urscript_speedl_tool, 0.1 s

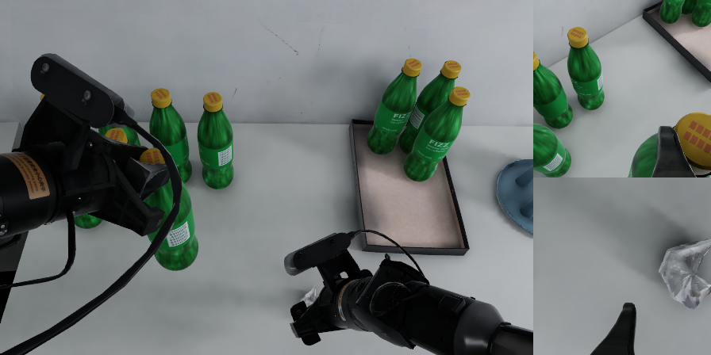R 117 643 211, -14 95 28, 89 -1 46, 76. L -98 364 256, 47 63 62, 80 1 -61, 27. Camera 721, 4 83 56, 100 -5 0

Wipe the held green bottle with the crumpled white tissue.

speedl(in_tool([0.005, 0.005, -0.004, 0.00, 0.00, 0.00]), a=5) # right
rq_move(65) # right
speedl(in_tool([-0.002, 0.000, -0.017, 0.00, 0.00, 0.00]), a=5) # left
rq_move(255) # left
